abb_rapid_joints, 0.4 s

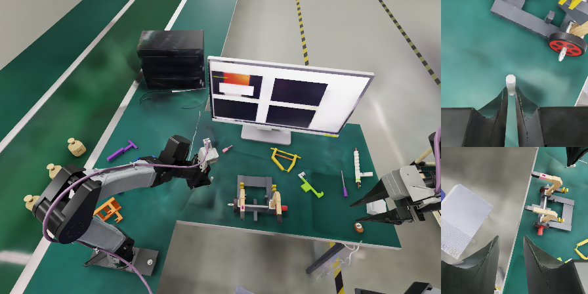R joints 45 73 102 -77 -45 -50, 109 -167 382, -17 83 -53, 94 30 17, 27. L joints -26 83 41 -3 29 19, 283 200 94, 35 -71 -61, -86 -50 9, 8. Camera -141 80 869, 60 11 -79, 18 -98 0
T_ROB_R: MoveAbsJ [45.1,73.1,101.8,-76.7,-45.0,-49.8], vmax, fine, tool0;
T_ROB_R: g_MoveTo 26.7;
T_ROB_L: MoveAbsJ [-25.7,83.0,41.4,-2.8,29.4,18.9], vmax, fine, tool0;
T_ROB_L: g_MoveTo 8.1;

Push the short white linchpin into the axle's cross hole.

T_ROB_R: g_MoveTo 26.0;
T_ROB_L: MoveAbsJ [-30.2,89.1,35.0,22.2,43.8,16.1], vmax, fine, tool0;
T_ROB_L: g_MoveTo 0.0;
